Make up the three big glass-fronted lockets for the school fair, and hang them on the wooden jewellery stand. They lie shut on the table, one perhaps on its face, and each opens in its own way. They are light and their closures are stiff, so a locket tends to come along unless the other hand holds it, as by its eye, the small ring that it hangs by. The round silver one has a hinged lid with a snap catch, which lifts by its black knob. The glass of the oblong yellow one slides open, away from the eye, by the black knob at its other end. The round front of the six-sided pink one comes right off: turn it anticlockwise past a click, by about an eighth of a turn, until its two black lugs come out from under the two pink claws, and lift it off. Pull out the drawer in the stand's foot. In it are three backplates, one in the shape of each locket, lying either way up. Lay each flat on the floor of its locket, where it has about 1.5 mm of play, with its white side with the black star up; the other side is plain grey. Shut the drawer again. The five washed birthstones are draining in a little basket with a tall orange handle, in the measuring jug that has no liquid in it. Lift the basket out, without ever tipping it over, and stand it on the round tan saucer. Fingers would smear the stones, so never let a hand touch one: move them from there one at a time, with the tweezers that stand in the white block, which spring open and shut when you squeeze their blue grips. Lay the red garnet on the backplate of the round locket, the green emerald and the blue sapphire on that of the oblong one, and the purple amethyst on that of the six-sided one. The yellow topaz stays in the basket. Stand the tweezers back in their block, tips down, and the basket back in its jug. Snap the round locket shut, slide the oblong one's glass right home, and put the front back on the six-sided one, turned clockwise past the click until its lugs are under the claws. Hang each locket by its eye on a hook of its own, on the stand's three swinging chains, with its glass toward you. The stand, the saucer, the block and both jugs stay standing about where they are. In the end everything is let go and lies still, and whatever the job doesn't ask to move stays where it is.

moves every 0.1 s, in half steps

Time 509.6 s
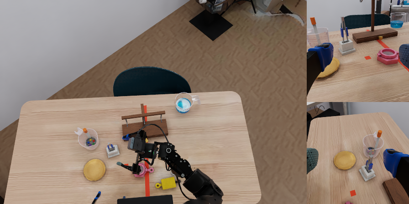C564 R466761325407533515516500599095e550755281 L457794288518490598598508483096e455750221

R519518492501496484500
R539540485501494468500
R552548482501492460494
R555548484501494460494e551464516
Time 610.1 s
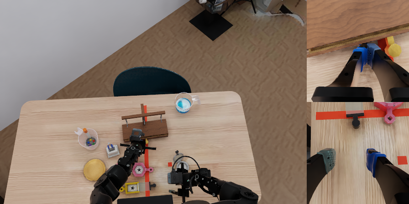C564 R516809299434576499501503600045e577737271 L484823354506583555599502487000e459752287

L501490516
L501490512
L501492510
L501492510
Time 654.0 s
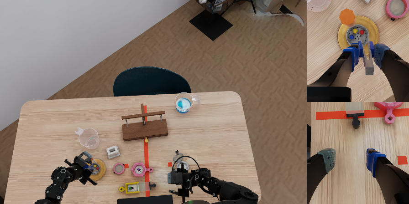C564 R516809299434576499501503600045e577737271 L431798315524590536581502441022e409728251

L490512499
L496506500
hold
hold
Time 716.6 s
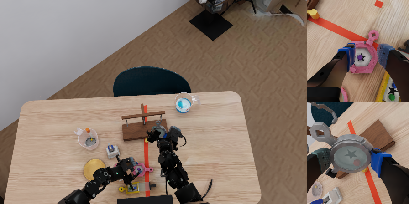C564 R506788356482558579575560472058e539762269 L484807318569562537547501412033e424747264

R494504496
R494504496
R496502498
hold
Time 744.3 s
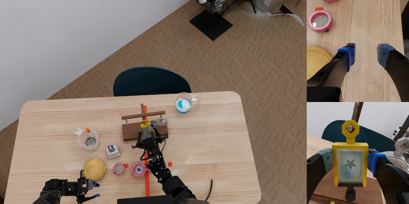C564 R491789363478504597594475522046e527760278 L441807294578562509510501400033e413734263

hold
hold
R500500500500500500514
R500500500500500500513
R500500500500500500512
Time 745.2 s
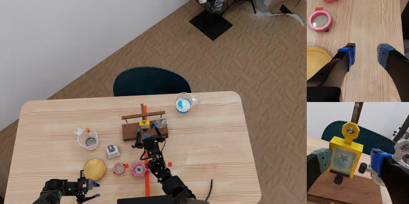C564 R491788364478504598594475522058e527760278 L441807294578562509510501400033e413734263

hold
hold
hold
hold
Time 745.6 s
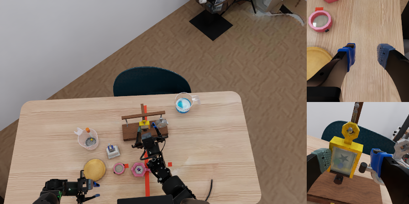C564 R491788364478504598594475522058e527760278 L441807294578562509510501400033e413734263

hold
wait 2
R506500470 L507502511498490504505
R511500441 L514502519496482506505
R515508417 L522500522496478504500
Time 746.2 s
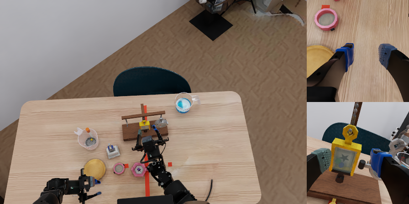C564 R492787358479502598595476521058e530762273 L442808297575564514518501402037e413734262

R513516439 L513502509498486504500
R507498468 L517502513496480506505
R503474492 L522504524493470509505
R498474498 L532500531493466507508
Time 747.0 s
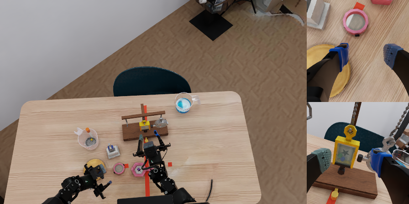C564 R493784353479503598595476521058e535763267 L449809310553576538558500419052e412734257

R500504496 L540502529491466507506e507512507
L540504529491468507508
L539498533496472504505
L532496523498482500500
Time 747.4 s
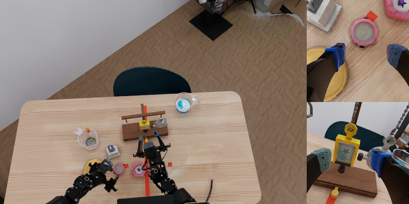C564 R494785352478504598595476522058e535763266 L454811315540581544573501432060e414736258

L523504516498488500500
L515512513498492502500
Re493502491 L515512513500492500500
Re493502491 L511512513500492500500
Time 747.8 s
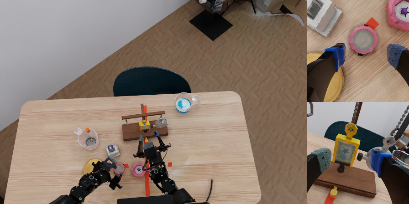C564 R494785352478503598594474522058e535763266 L457813317536581546578501438060e416740259

L509512511498494502500
L509510511500494502500
L511510511500494500500
L509508507
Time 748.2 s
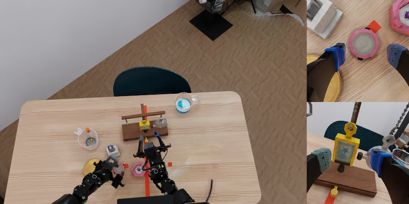C564 R494785352479504598594475522058e535763266 L458815319533582547581501441060e418742260

L506504504
L502500504
hold
hold
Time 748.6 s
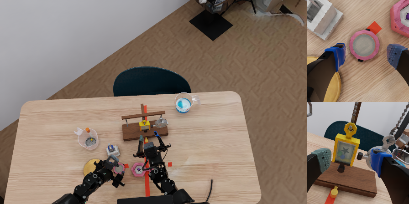C564 R494785352479504598594475522058e535763265 L459815319533582547581501441060e419743261

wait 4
L503518506
L505534510500496500500
L509536511
L513532507
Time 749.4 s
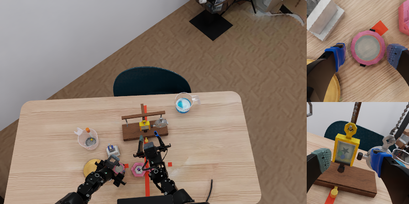C564 R494785352479504598594475522058e535763265 L459821321531582547582501443060e422746262

L510518505500502500460
L506506502500502500460
L504500500502502500460
L500500498500500500460
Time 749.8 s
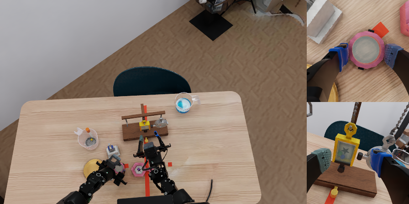C564 R494785352479504598594475522058e535763265 L460822322531582547582501443052e423747263

L502500498500500500460
L502476498
L500450498
L498460498
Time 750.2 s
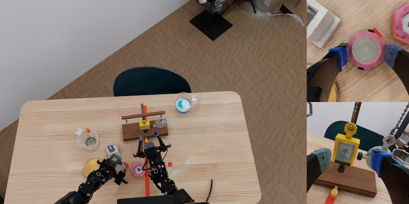C564 R494785352479504598594475522058e535763265 L461817322533582548581501442052e421745263

L490484497
L495500494
L496502496
hold
hold
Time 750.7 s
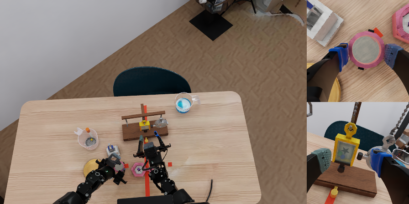C564 R494785352479504598594475522058e535763265 L460816322532582548582502442052e420744262

hold
hold
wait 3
R501510488492484495500
R502522476485470491500
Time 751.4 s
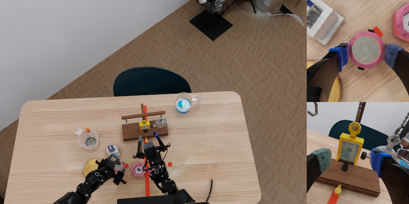C564 R492785352475506597594477526058e535763265 L460816322532582547582502443052e420744262

R513528469483466487495
R517530467483466487495
R515526469483468489494 L529488494500504500490
R514524473485470489500 L555478488500510500490
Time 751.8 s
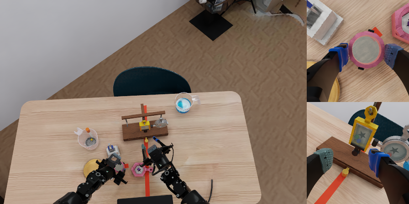C564 R493791345451521585581475553052e547761264 L462815321531582547582502442052e420744262

R512518479489476491500 L565476487500512496490
R512518481491478491500 L565476489500512498490
R508516481489474491500 L571472494500512500490
R507512487491478491500 L567472495502512498490
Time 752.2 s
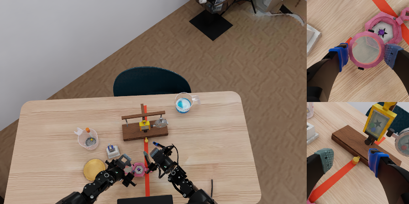C564 R494796339439531573569477568051e553759265 L473811319534583544578501437052e422746263

R513512487491476491495 L562492503504510496490
R512520479485470491495 L556514505502508500490
R514524475483466489494 L540514503
R516522477485466487500 L522502506
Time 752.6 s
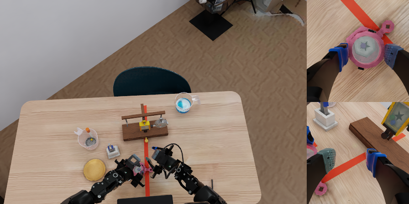C564 R494800333427542554551482584045e557756268 L482811318537582543575500434052e426749265

R516524479485466487500 L505498506
R516522479485466489500 L500500504
R516522479485466487495
R516522481487466487495
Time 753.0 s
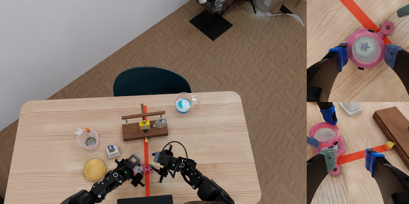C564 R496805326420552528527491596041e559754273 L482811319537582543575501434052e426749265

R512522481487466489494
R509520483487468491500
R507510493493480493500e503480542
R498510502496488496500e499482540
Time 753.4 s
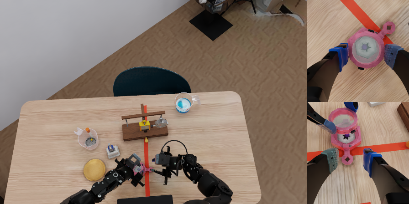C564 R496810321419558508509499600036e558752279 L482811319537582543575501434052e426749265

R502514504498490494500
R503516506498494496500
R494510502498494498500
R494512500498494498500
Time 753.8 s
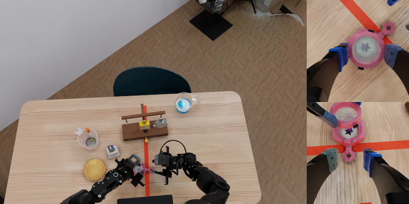C564 R497813321420560503504500600036e556751283 L482811319537582543575501434052e426749265

R496512500498492498500
R496512500498492498500e486494521
R496508502
R497500508
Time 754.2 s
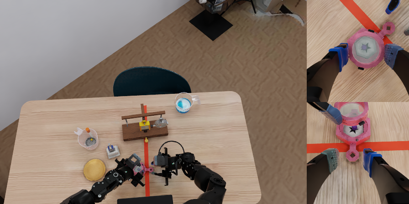C564 R496815319421561498500503600036e554751285 L482811319537582543575501434052e426749265

R499496510
R499498508
R502498506
R502498506
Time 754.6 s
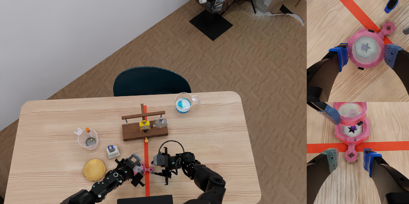C564 R496815320421561499500502600036e554751286 L482811319537582543575501434052e426749265

R500498504
R500498502
hold
hold
R498512498 L504506500
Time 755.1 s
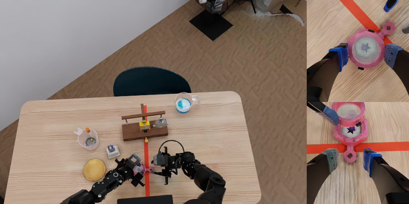C564 R496815320421561499500502600036e554751286 L482811319537582543575501434052e426749265

R494522496 L506510502
R493526493 L506512502
R491520493 L506508502
R492512495 L506504502
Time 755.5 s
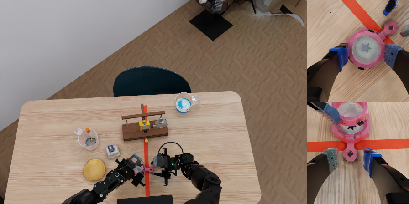C564 R496819320421561500501502600036e550752287 L482814319536583543575502434052e428750266

R492512497 L506504500
R492512499 L504506500
R490514499 L502508500
R488514501 L502508500498502500490
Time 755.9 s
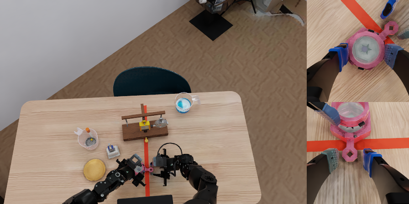C564 R495821320421561500501502600036e547753287 L483815320536583543575502434052e428750266

R492510499500500500464 L504504498
R494504500500500500464
R496500498500500500478
R498500498500500500479
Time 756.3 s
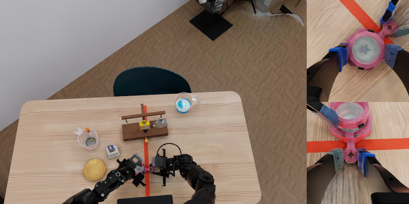C564 R494822320421561500501502600022e545753288 L483815320536583542575501433052e429750266

R500502498500500500479
R500502498500498500479
hold
hold
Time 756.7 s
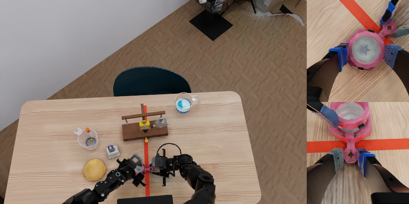C564 R494822320420561500501501600022e545753288 L483815320536583542574501433052e429750266

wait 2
L500508498
L500514498
L498512498
L498512498
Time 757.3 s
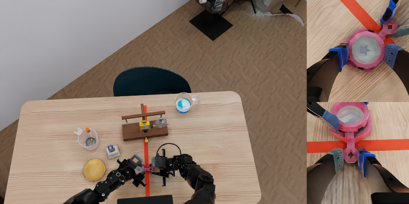C564 R494822320420561499500501600022e545753288 L483817320537583542575501433052e429751267

L500514496
L500518496
L500518496
L500512496
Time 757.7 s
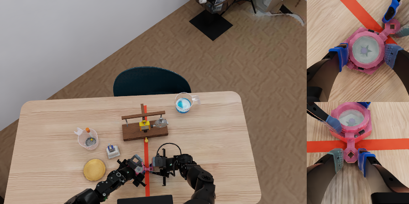C564 R494822320421561500501501600022e545753288 L483819320537582543574501433052e430751267

L498510496
L498508494
L498508494
L498508494
L498508494
L498508494
L498508494
L499508492
L499508492
L498508494
L498508494
L498508494
L497510492
L495512492
L495510492
L493510491
L495510492
L495510492
L495510492
L495510492
L495510492
L495510492
L495510492
L495510492
L495510492
L495510492
L495510492
L495510494498514504490
L495510494498530504490
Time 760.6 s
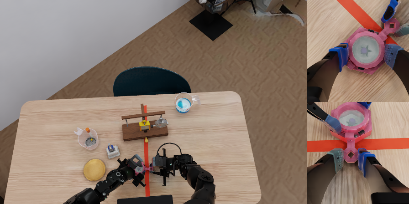C564 R494822320421561500501501600022e545753288 L484819320541582541570501428052e430751268

L495510494498540504490
L495508494498540504490
L495508494498540504490
L495508494500540504490
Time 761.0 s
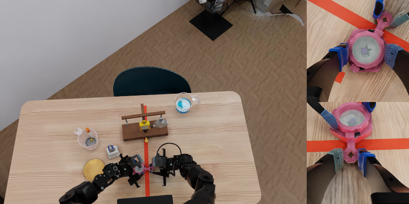C564 R494822320421561499500501600022e545753288 L483819320550582529548502412052e430749273

L497508494500540504490e510500519
L497508492498542504490e514500521
L497508494498538504490
L497508494500540504490
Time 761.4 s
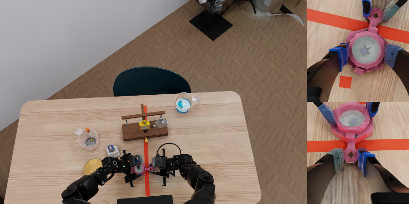C564 R494822320421561499500501600022e545753288 L483819320556582514522502402052e431748278

L497508494500526504490
L497508494498512504490
L497508492498506504490
L497508490498504504490
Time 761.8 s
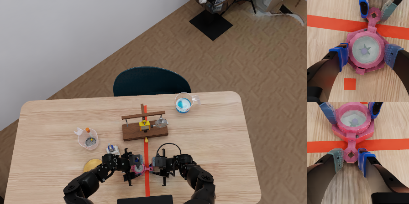C564 R494822320421561500501502600022e545753288 L483819320557582511516502401051e432747280

L497508490500504504490
L497508490500504504490
L495510490
L495508492
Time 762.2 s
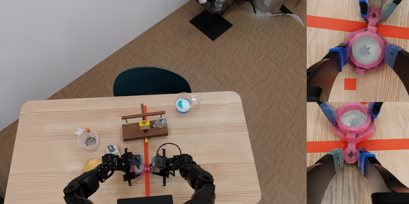C564 R494822320421561499500502600022e545753288 L484819320557582511515502401051e433747280

L497508492
L497508492
L497508492
L497508492
L497508492
L497504492
L497500494
R500500500500500500514 L497500494498502504514
R500500500500500500513 L495502494498500502514
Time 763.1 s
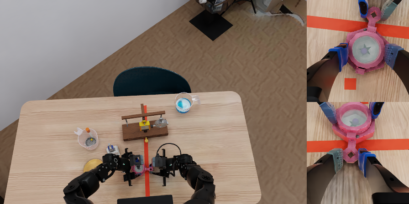C564 R494822319421561499500501600028e545753288 L483819319555583509513502401057e433747280

R500498502500502500511 L497502494498500502513
L502496502
R498496502 L502496504
L502494504500496496500
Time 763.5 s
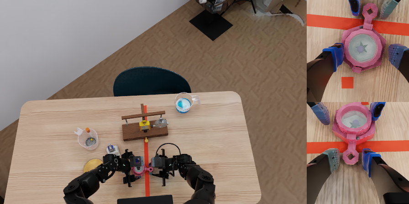C564 R493822320421561499500501600034e545753288 L483820319554584508512502401065e432747280

L502496504
L500496502
hold
hold
